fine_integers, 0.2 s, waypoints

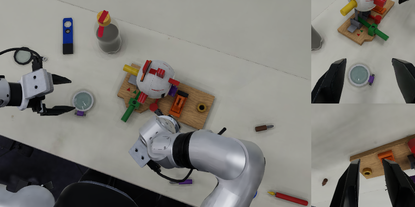R 254 -38 75, 25 -14 -96, 50 86 0, 25. L 247 200 130, 39 -71 -58, -87 -49 1, 56. Camera 84 -55 941, 24 8 -97, 31 -95 0
25429,-3789,7530,7449,27615,-1020,2518,24653,20042,12959,21071,-12234,10748,5610

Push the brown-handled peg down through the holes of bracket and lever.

25505,-7110,7172,8554,27501,-1254,2536,24654,20041,12960,21030,-12220,10631,5737
